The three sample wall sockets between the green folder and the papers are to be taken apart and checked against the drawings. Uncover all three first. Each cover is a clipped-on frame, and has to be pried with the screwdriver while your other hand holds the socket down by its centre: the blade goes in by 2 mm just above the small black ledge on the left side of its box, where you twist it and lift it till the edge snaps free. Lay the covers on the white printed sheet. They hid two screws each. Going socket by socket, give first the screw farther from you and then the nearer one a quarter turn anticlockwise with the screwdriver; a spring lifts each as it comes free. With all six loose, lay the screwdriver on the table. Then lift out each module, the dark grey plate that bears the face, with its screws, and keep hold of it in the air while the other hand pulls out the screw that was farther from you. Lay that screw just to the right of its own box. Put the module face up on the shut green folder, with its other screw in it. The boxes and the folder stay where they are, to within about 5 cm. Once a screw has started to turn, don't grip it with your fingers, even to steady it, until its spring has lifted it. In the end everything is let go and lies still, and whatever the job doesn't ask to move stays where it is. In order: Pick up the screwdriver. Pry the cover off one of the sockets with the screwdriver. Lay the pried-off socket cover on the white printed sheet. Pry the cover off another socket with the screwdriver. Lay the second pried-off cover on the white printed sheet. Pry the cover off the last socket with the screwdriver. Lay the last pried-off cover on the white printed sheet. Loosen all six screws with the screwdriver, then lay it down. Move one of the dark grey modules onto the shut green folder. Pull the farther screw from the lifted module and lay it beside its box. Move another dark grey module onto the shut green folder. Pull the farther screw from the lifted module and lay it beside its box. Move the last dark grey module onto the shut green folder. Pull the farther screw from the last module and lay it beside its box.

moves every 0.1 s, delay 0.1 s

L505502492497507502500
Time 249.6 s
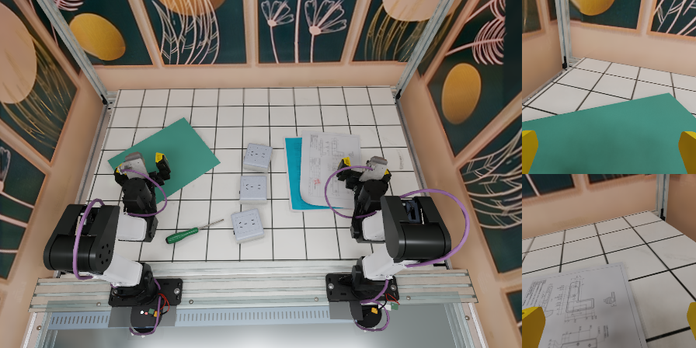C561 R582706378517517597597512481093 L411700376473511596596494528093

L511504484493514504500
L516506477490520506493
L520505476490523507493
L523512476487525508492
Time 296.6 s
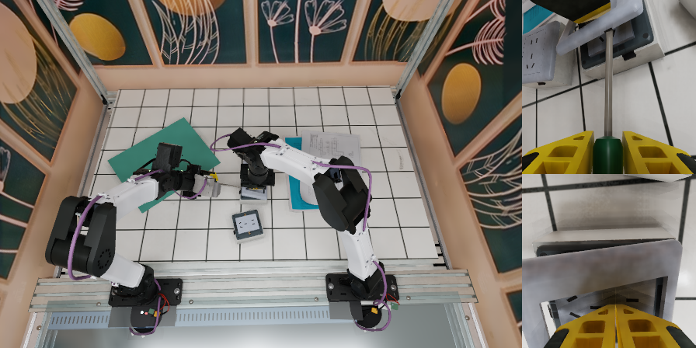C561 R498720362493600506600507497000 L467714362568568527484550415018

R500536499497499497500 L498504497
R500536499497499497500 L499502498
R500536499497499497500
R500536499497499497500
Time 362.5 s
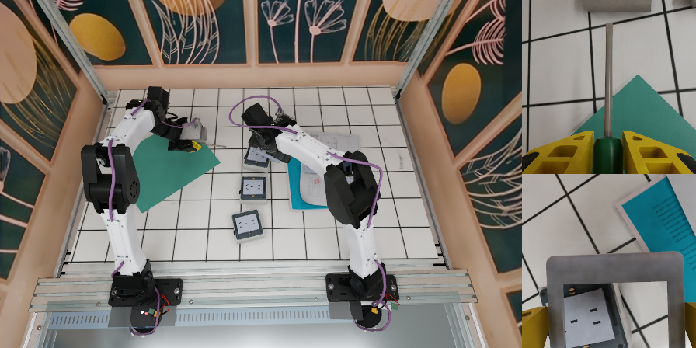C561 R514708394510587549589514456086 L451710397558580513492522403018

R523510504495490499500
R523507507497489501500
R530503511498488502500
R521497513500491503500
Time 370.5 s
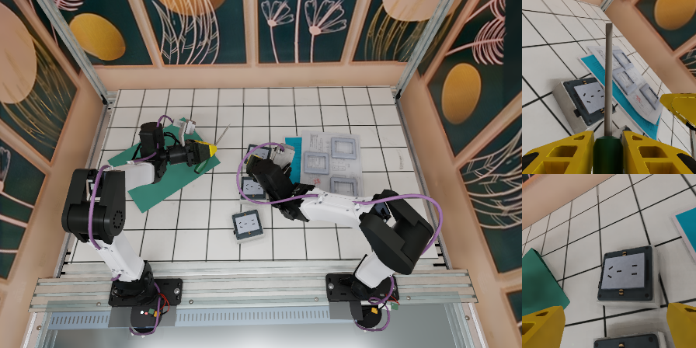C561 R504698373480545587588547495066 L467698384591522536541434437018

R490460468513506527495 L507464502503485484490
R493462471511506525500 L505465502504486486490
R494461469510505527500 L505463501503485485490
R497461467509505529500 L505462501503483483490
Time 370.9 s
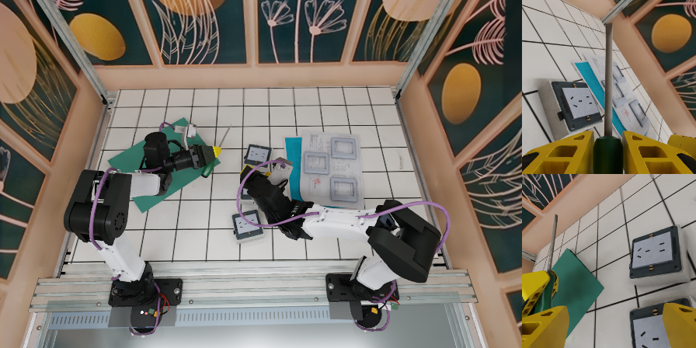C561 R499694363473535590578562499061 L471697382589515543538424448018

R500466472508505525500 L504464501504485485490
R501466470507504528495 L504464501503484484490
R504466468506504530495 L503462501502482482490
R505470473505504525500 L500465501504484485490
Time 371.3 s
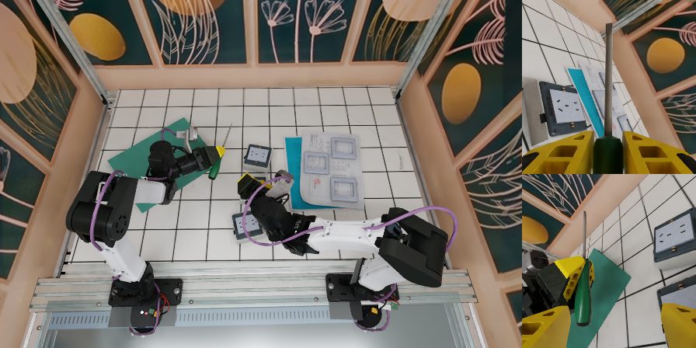C561 R496689351465524591563578503057 L475696381584510553534415461018

R506469473503504528495 L501464500503483483490
R508470473502504530495 L500461500503481481490
R504476486501503528500 L502461497501479478490
R498478505501503524500 L502460496500479477490
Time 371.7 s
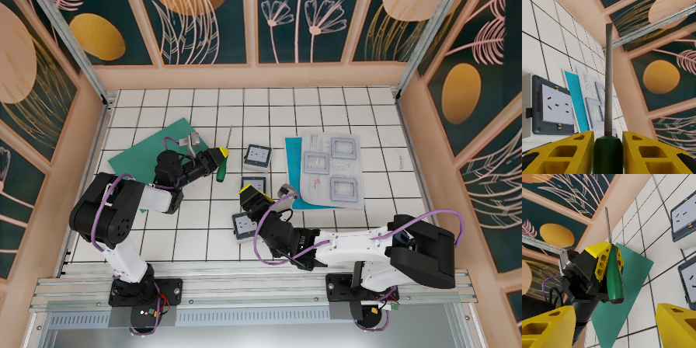C561 R495686343460517590548588505053 L478696379579507561530409472018

R498480513501504519500 L496459501504482481490
R498485510501503512500 L493458502503480480490
R497484502501500510500 L494458500502479478490
R497483500501500509500 L498459496500478476490
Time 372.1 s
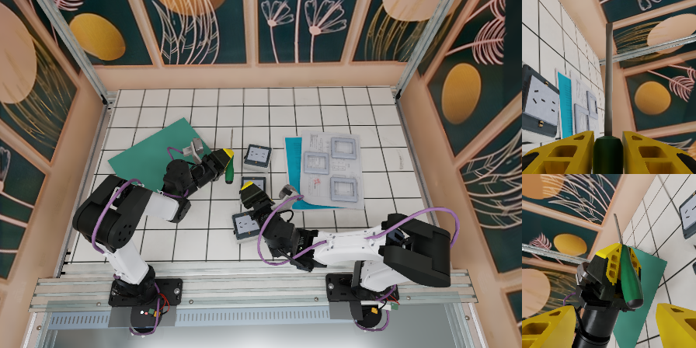C561 R495685345461512591537593503053 L481695378571504570521404484018

R498485500501500507500 L499459494499478474490
R498485500501500506500 L491461499502480479490
R498486500501500505500 L487462501502480479490
R498487500501500505500 L486463501502481479490
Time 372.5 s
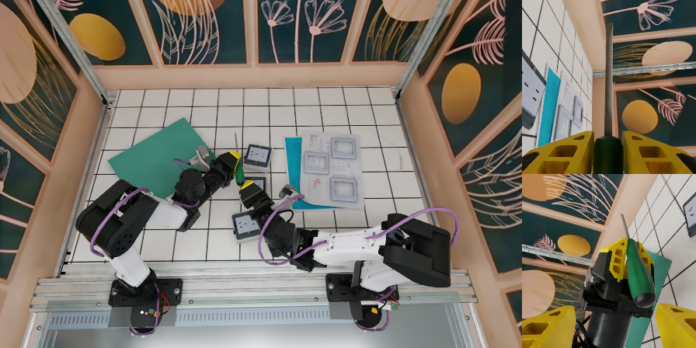C561 R495684345461511591534594503053 L486694375562503579510401496018

R499488500501500504500 L489463499502481479490
R500491500501500503500 L492463496501483479490
R501494500 L491463496501483480490
R500497500 L490465498500483480490
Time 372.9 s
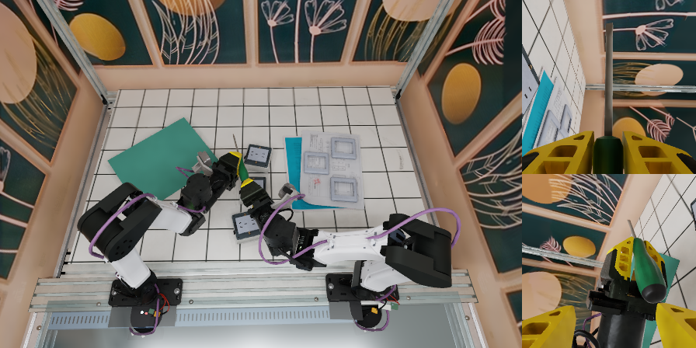C561 R495681346461509592531595504053 L487692374552501585499400502018

L490469500501485483490
L489472502502487486490
L488471504504490489490
L489470504506492490490
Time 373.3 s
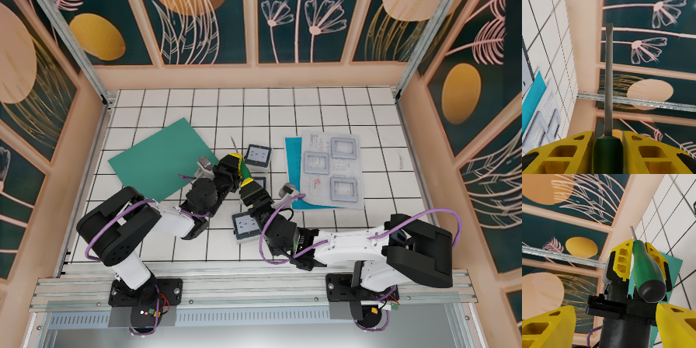C561 R495681346461508592530595504053 L487691373544502590490401507018

L492469503507494491490
L492468503507494491490
L494470502507495492490
L496477500506497494490
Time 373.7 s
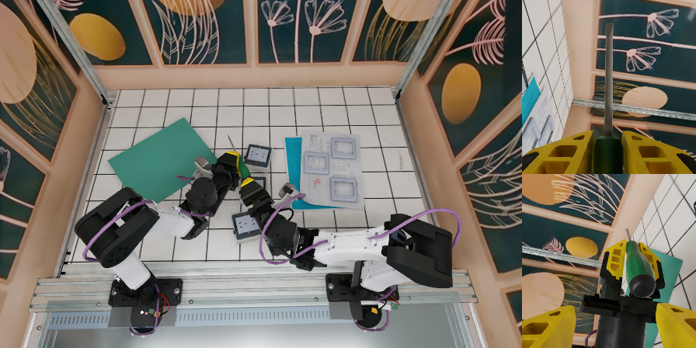C561 R495681345461508592530595504053 L486688374540499592487401505018

L498486499504499496490
L500494499502500498490
L501497499
L501498499
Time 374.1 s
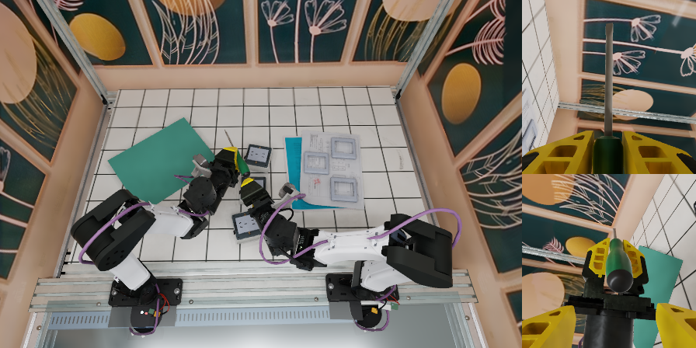C561 R495681346461508592530595504053 L485684374538494592482402501018

hold
hold
hold
R499502510501499500495
R497503519501499500495
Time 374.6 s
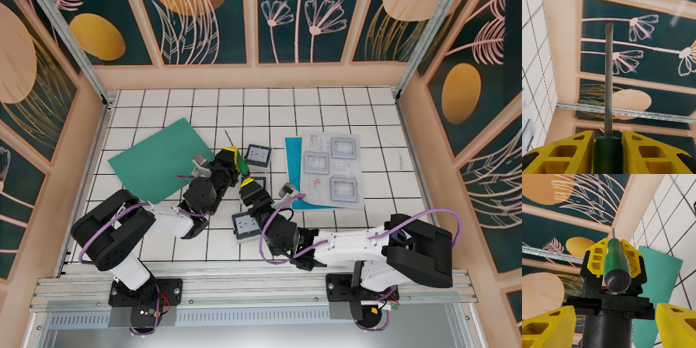C561 R495680346461508592530595504052 L485683374538493592482402500018

R494504527501498499492
R489506526501497498492
R488505517501496499495
R488505513501497499495
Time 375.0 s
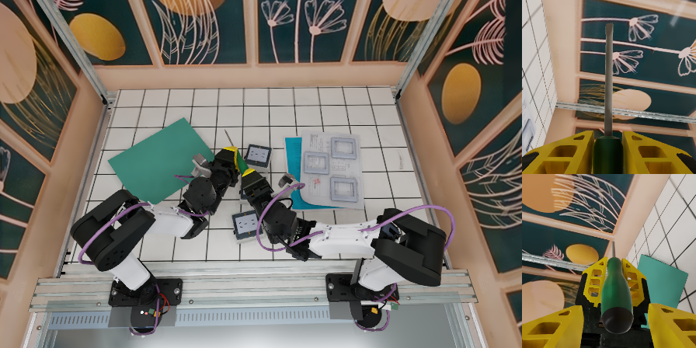C561 R494681355462507592529596505041 L485683374538493592482402500018

R489505511500497499500
R490504512
R492505511
R493506509
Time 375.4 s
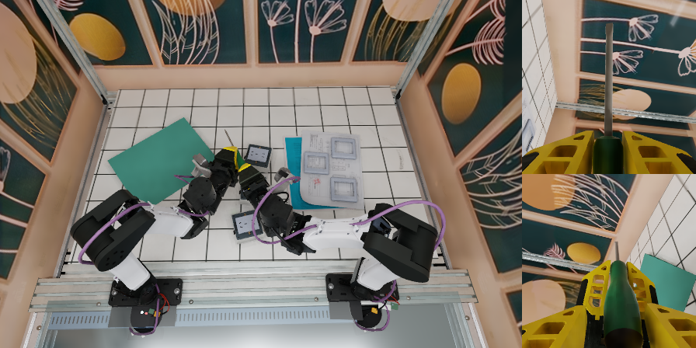C561 R492680358461506592528596506038 L485683374538493592482402500018

R494507509
R494507509
R494507509
R495507507
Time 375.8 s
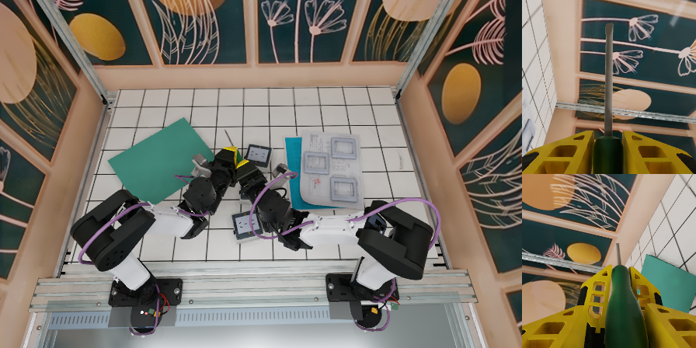C561 R490680360460506592528596506038 L485683374538493592482402500018

R497507504
R498507502
R498507502
R498507502
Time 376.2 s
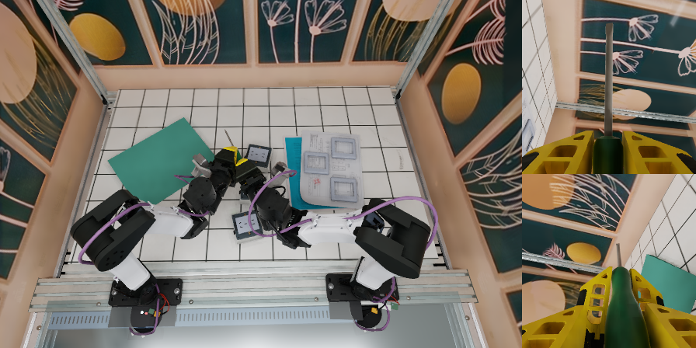C561 R490680361460506591528596506038 L485683374538493592482402500018

R498507502
R499506501
R499503501
hold
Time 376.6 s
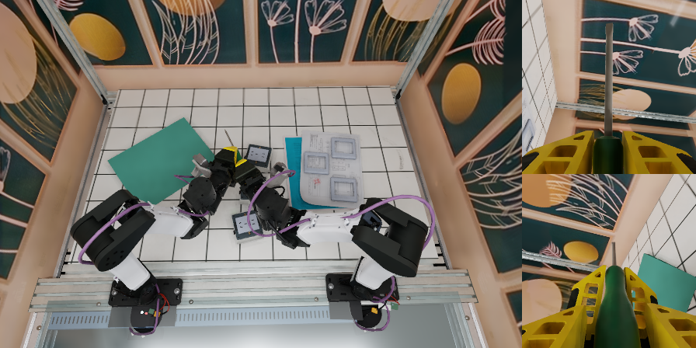C561 R489682362460507591530595505038 L485683374538493592482402500018

hold
hold
hold
hold
R500499500500500500462
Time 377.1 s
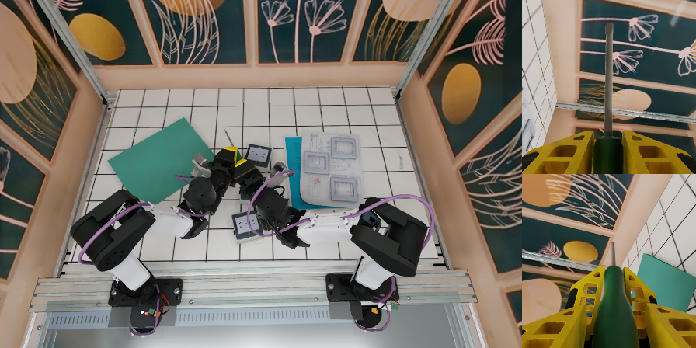C561 R489682362460507591530595506038 L485683374538493592482402500018

R500500500500500500462
R500500500500500500476
R500500500500500500476
R500500500500500500476
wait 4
L500501500500500500530
L500501500500500500530
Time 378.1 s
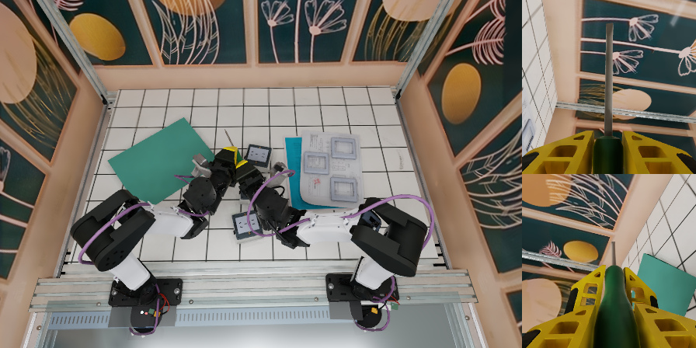C561 R489682362459507591530595506025 L485683374538493592482402500020

L500501500500500500524
hold
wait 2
L489503490500500501500
L479505479500500502500
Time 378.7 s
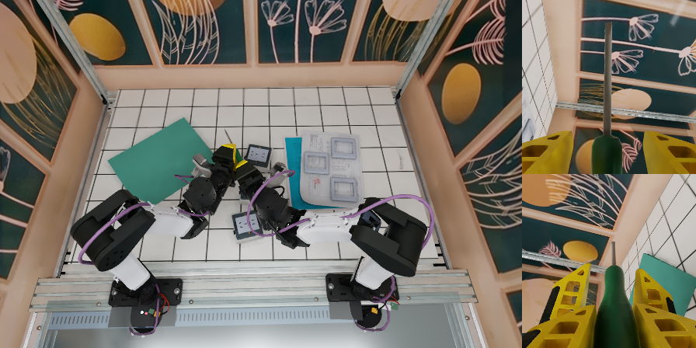C561 R489682362459507591530595506025 L485683373538493592482402500046

L470508469
L476505476501500502500
R502499503499496493490 L481507488502501510500
R504499506499492486490 L484510498503503518500
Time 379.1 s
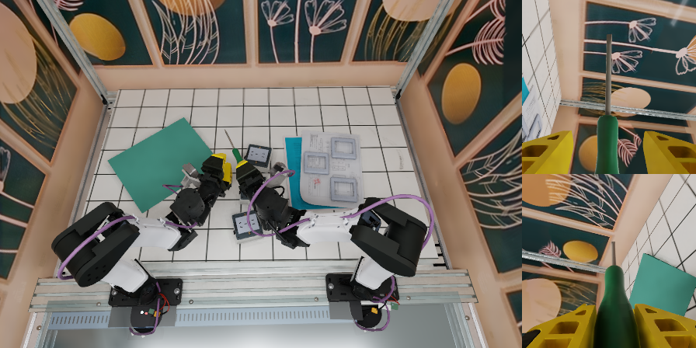C561 R489682362459508591530595506025 L478684366539494592483401501046

R506498508498488479490 L485514507502504526500
R505494506498485477490 L490521512500505531500
R502493502498486479490 L497525512498506530500
R500498498497487481490 L501523511498507527500
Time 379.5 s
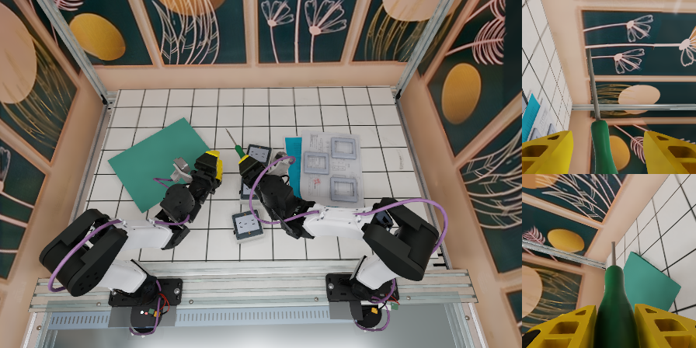C561 R492682366454516587545589507025 L473684368541497591500400496046

R500504496497488483490 L501518511499506523500
R502503497497489484490 L500515511499506521500
R503499498498490486490 L498513510499506520500
R503493499499491487490 L497513510499506519500
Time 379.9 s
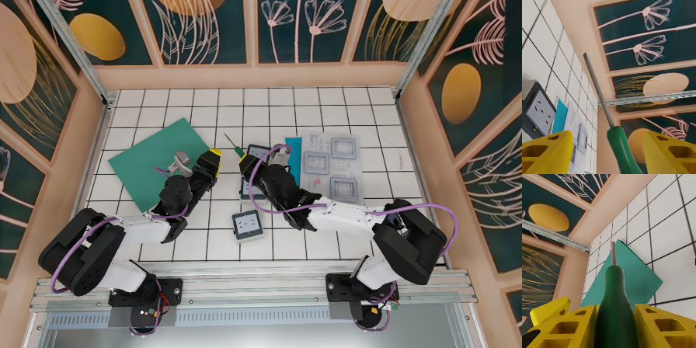C561 R492684368448528581559580510025 L472688372546506588521402496046

R503491498499491488490 L496513510499506519500
R504492498499491487490 L496511510499506519500
R506493500498489484490 L492511511500509522500
R507493502498487480490 L488511512501511525500
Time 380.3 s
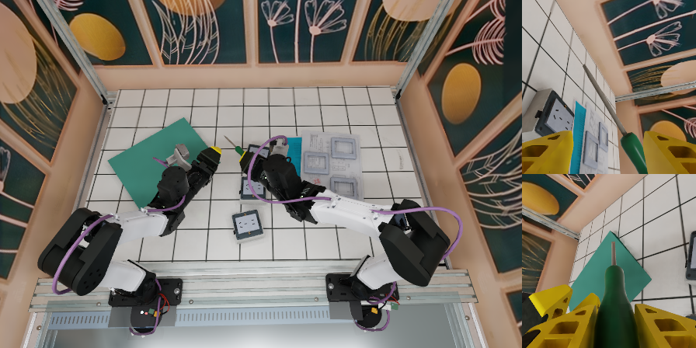C561 R492684369446535576567573514025 L471689375549512586534406494046

R507493501498487481490 L489511510501512523500
R506496498498488483490 L495511507500512521500
R505502494497489484490 L500512504500513518500
R506504495497490484490 L499512504500512517500
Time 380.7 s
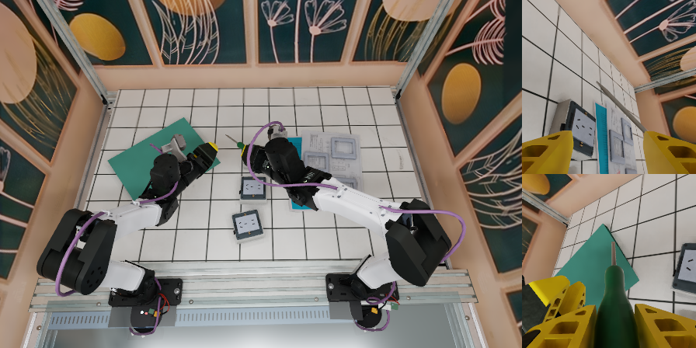C561 R494681372445544571576562521025 L467690379553520582550414489046

R505503497497491485490 L498512505500511516500
R505503499497491485490 L500514506499511516500
R505506499497491485490 L501516506498511516500
R506509499496491485490 L501519507498511516500
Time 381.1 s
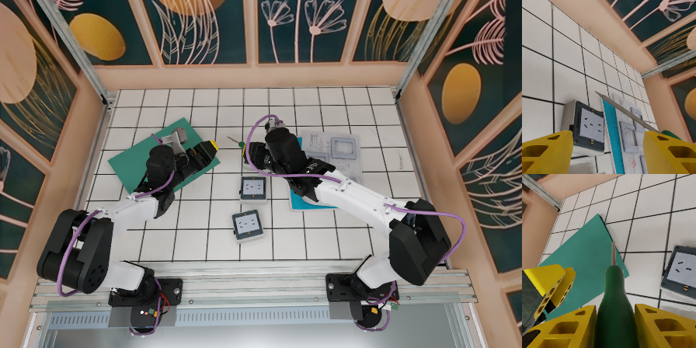C561 R495679372445551566581553527025 L466689380559524577558421480046

R506510498496492484490 L501523507497510516500
R505509499496492484490 L502524507497510515500
R505508498496492485490 L502522507497511515500
R506509499496492485490 L502521507497511515500
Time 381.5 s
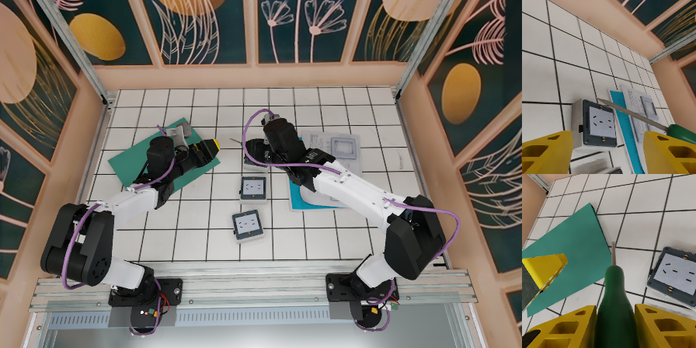C561 R496680374447559562585542532025 L467691383563530572565429473046

R508509498495492485490 L502520507498511514505
R507509498495492485490 L504522506497511514505
R507508498495491485490 L504524506497511514500
R507509498495491484490 L504523506497511514500
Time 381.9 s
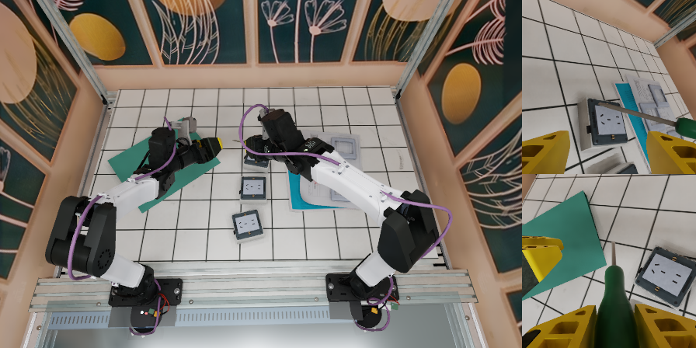C561 R497680376451566557587532538025 L469691386566535566570437465051

R509509499495490481490 L507524508498514517500
R511509500494488477490 L510526510499518519500
R512509498494488478490 L509527509499518517500
R512511496494489479490 L508528503498517515500
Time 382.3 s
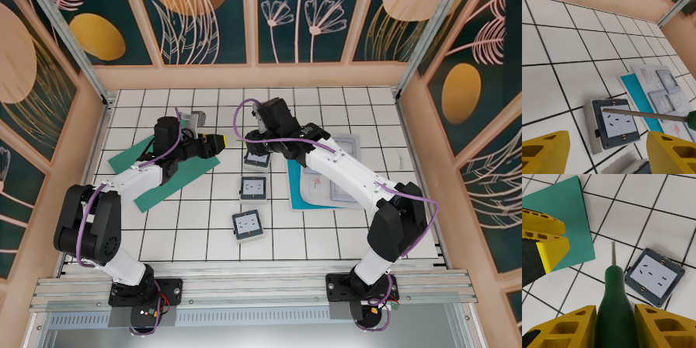C561 R497679379456573552587520546025 L472693390568542559572449453051

R513514493494491481490 L506528499497516513505
R512513493494492482490 L506526499497515512505
R513512495494493482490 L506524500497515510500
R514510497495493482490 L506525499497515509500
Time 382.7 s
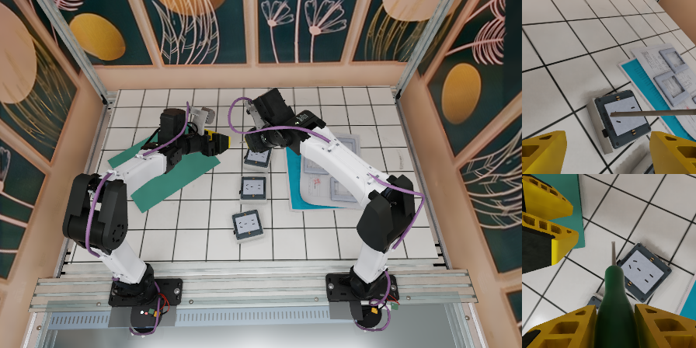C561 R498679379461580546583509554025 L474695392571548551570458442055

R515509498495494482490 L506525498497515509500
R516510498495494482490 L506525498497515509500
R517510497495494481490 L506524498497515508500
R517511497495494481490 L507524497497515507500
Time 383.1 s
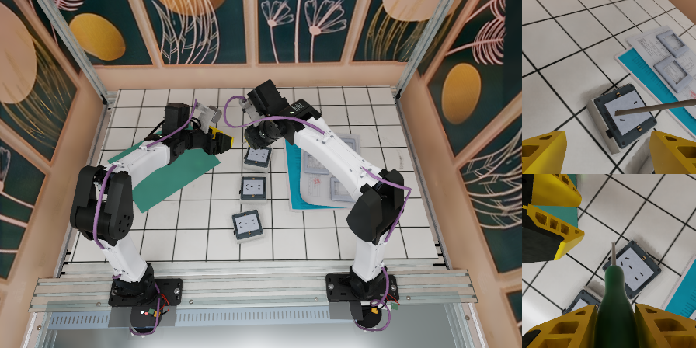C561 R498678381468585542579499562025 L477697395574552543564466431055

R517511497495494480490 L506524496497516507505
R518511497495495480490 L506525495497516506505
R519512496495496482490 L507524495497516506500
R519514495495497484490 L506525494497516505500
